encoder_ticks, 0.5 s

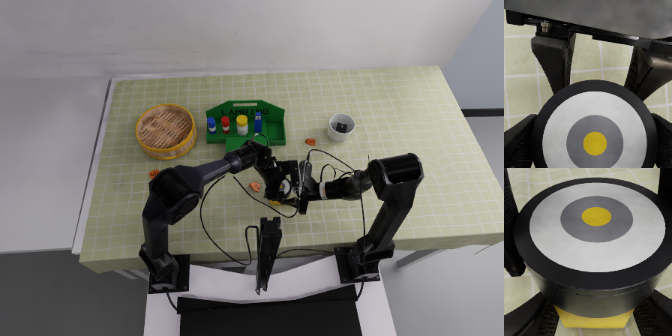R joints 9 105 -22 -75 -56 13, 219 -81 46, 18 85 -50, 98 -21 -1, 50. L joints -53 108 -78 -18 49 52, 224 -66 90, -4 -36 -93, -100 5 2, 76. Camera -196 48 991, 48 -2 -88, -5 -100 0
2145,3244,1802,1195,1416,2193,50,1447,3281,1159,1838,2611,2636,76

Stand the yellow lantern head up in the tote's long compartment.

2145,3244,1802,1197,1415,2209,9,1458,3290,1144,1819,2632,2667,35
